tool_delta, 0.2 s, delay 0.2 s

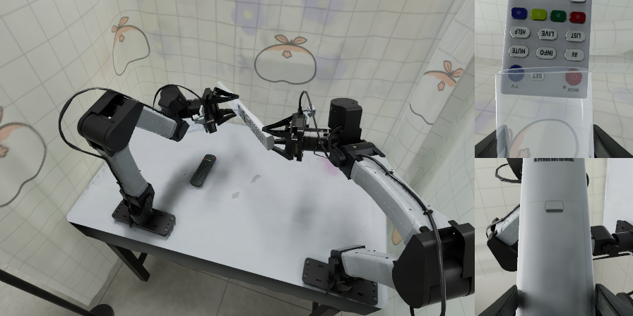R 82 489 480, -95 16 25, 14 99 -7, 47. L -3 518 641, 98 -18 -8, 16 98 -15, 51. Camera 812, 0 77 64, 100 -1 0

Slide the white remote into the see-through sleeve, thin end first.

R521488519493502508454 L500500500500500500459
